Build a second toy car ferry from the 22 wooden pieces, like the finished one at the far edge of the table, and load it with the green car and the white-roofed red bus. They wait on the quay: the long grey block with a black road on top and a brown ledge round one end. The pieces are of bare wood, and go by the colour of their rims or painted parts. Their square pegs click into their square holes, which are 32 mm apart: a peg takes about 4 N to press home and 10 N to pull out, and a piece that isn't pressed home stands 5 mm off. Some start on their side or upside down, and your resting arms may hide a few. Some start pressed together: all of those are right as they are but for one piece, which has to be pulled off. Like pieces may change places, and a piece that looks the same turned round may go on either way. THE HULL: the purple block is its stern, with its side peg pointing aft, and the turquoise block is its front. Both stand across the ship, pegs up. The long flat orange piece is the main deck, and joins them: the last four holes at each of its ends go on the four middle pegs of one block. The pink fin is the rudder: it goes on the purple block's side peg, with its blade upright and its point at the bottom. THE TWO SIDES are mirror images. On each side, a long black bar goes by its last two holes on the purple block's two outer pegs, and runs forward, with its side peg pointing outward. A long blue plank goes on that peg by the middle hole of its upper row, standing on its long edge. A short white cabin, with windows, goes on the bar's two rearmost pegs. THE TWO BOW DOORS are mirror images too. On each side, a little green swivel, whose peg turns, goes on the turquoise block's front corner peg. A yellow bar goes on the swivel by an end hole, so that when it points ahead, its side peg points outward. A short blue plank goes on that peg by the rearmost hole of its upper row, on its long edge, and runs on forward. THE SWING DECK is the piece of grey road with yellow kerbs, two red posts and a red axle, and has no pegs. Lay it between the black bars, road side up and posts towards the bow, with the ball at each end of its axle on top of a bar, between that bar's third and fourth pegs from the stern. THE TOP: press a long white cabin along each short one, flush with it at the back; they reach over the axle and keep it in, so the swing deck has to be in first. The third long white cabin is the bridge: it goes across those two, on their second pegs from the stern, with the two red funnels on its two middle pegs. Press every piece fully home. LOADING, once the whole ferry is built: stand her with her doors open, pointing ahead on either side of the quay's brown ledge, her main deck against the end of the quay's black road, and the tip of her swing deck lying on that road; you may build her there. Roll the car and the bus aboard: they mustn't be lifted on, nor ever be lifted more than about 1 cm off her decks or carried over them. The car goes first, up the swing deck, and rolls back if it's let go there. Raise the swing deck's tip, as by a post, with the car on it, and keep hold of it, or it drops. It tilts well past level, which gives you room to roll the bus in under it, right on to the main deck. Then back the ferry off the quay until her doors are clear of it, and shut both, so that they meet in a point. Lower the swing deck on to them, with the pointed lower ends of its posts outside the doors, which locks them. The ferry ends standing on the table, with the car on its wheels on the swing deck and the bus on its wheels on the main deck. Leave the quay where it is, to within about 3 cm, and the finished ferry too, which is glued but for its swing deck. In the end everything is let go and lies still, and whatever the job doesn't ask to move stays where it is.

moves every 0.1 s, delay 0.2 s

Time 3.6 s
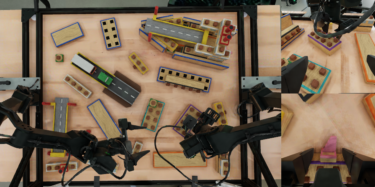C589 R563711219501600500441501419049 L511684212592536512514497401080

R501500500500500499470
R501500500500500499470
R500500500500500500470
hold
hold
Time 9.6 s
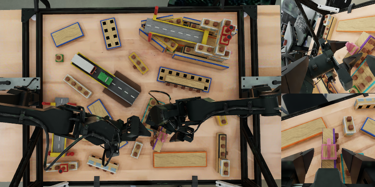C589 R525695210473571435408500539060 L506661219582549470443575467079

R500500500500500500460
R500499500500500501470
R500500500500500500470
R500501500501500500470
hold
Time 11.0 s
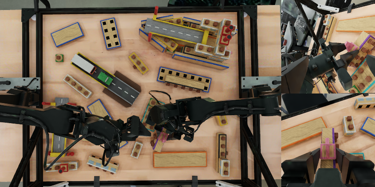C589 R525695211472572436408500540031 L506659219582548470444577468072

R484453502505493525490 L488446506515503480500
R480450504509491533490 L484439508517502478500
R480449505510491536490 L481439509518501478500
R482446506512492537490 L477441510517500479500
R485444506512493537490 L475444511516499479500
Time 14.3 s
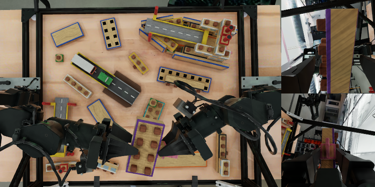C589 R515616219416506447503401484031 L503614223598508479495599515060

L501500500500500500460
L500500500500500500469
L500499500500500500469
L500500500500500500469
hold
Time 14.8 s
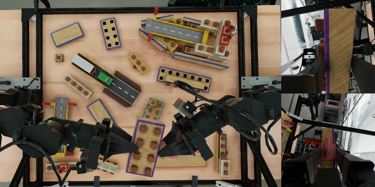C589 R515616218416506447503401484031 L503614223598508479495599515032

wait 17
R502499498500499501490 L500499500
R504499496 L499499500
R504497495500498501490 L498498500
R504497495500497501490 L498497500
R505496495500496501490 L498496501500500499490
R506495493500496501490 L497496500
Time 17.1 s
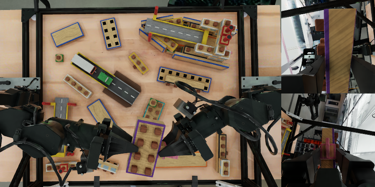C589 R515616218416506447504401483031 L503615223597508479495599515032

R505496494500497501490 L497496500
R504497496 L498498500
R504497496 L498497501
hold
hold
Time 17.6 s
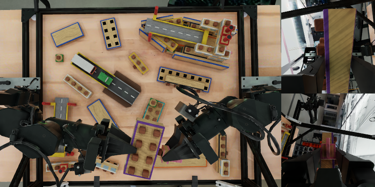C589 R517615216419505442505401484031 L503614223597508479496599515032

hold
R506503500502501500490 L489501503499500500490
R512506499504501501490 L478500506498500501490
R509506499503501500490 L473510514488498508490
R503502500 L472519520478495514490
L470526523471492517490
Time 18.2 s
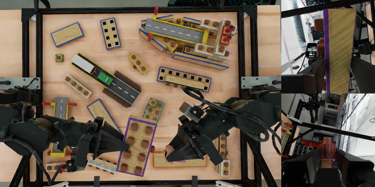C589 R520616216418506443506402480031 L495614226597509480493599510032

L467528523470491517490
L466530523469490517490
L466532522469489517490
R481511511510503501490 L466533520470487516490
R462521521520506502490 L465534518470486515490
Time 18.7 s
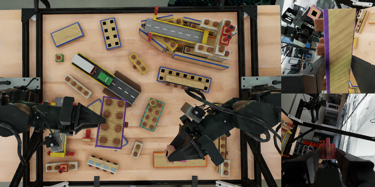C589 R520616216418506444506402480031 L479628237595528487469584456032

R453530529525506501490 L465535517470485515490
R454533532525505500490 L465536517470484515490
R457535535525504500490 L465536514471483514490
R459537535524503499490 L465537513471482513490
R462538536523502498490 L466537511472481512490
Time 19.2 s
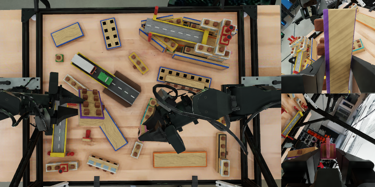C589 R500630229413524456505417444031 L460646246589546494473541413032

R465539539523502497490 L468538511473480512490
R469541540523501497490 L475530507479484510490
R471542540522499496490 L482522506485488507490
R475544540521498495490 L491510502493494503490
R478545541520498495490 L497503501497498501490
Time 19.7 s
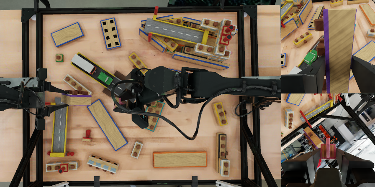C589 R482651248414542470503445417031 L446661250581559499498501400032

R481546542519497495490
R484546542519496494490
R488547543518495494490
R490549542517495494490
R494551543516495493490
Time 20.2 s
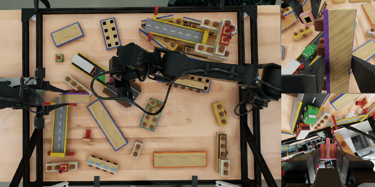C589 R474674269421558480506475403031 L445662250581559499500498400032

R496550542516493493490
R499548536514493493490
R501545532512494494490
R501540518507497496490
R500536507503498498490
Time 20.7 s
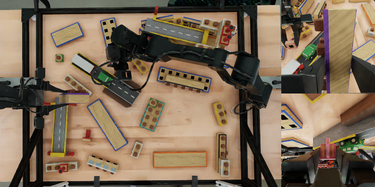C589 R472698288429570487516498401031 L445662250581559499500498400032

R500526501
R500518500
R500509499
R500504499
hold
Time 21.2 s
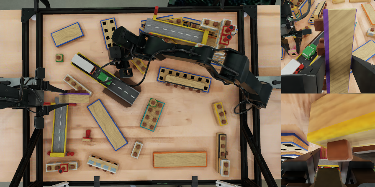C589 R472710290431571488517500402031 L445662250581559499500498400032

hold
R500501499500500500524
R500500499500500500524
R500501500500500500521
R500500500500500500505
hold
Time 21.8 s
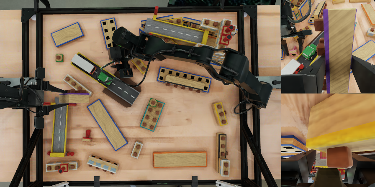C589 R473710290431571488517500402053 L445662250581559499500498400032

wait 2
R510490501
R521481503
R526476504500500500506
R526477504500500500506
R515487503
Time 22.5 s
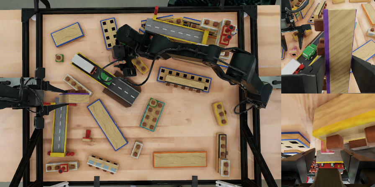C589 R479704291431571488517500401056 L445662250581559499500498400032

R505496500
hold
hold
hold
hold
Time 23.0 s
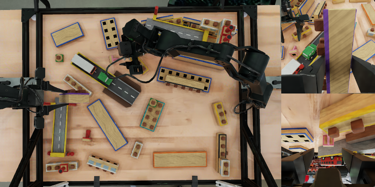C589 R482700292431571488517500401059 L445662250581559499500498400032

R494505498
R488512497
R483516497
R482517497
R485513499
R488511499
R493505499
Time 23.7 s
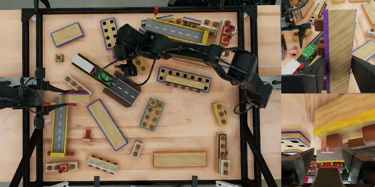C589 R476707290431571488518500402059 L445662250581559499500498400032

R498502500
R500499501500501501460
R500500499500501500460
R499500500500500500460
R500500501500500500470
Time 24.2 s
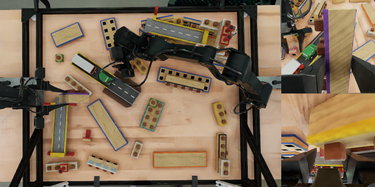C589 R474709290431571488517500401031 L445662250581559499500498400032

R500500500500500500471
R500501500500500500471
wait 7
R500486499 L500499501512504500490
R500471498 L500498501524507501490
R496455491497499504490 L501493502533510500490
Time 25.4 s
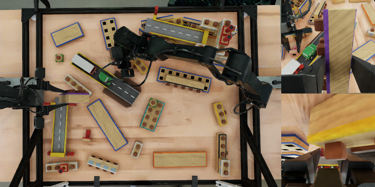C589 R474708290431571488517500401031 L445662250581559499498502400032

R492448482494498507490 L501490503536511499490
R491446474492497508490 L501488503537511499490
R492444471492496509490 L501485502537511499490
R495446466490495510490 L500481500537510497490
R496447463489494511490 L500478499537510496490
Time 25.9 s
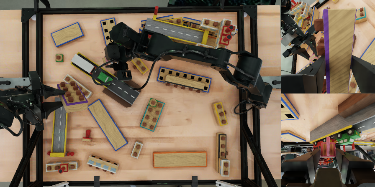C589 R470683281424562479521493402031 L445656251583552519480559422032

R499453457488492511490 L499478498532508496490
R501457454487491511490 L499480497527506497490
R503469461489492508490 L499489499515503498490
R504477470492494506490 L500496500505501499490
R503488486496497504490
